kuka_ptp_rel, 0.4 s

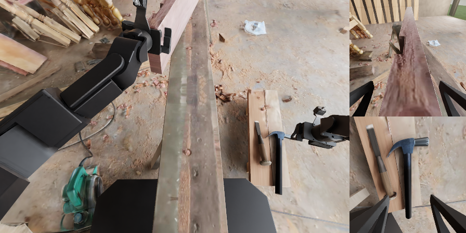R joints -47 64 97 -78 -109 -25 27, 442 -486 -148, 13 -5 -99, -33 -95 0, 64. L joints 41 -24 -51 95 38 31 -30, 702 87 146, 92 -29 -26, -30 -95 0, 99. Torso joints 275. Base. Camera 216 27 442, 50 0 -87, -1 -100 0

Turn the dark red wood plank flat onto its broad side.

R: GRIP(64.5)
L: PTP_REL {A1 0.42, A2 0.80, A3 -0.08, A4 -1.57, A5 0.18, A6 -0.45, A7 0.60}
L: GRIP(56.0)
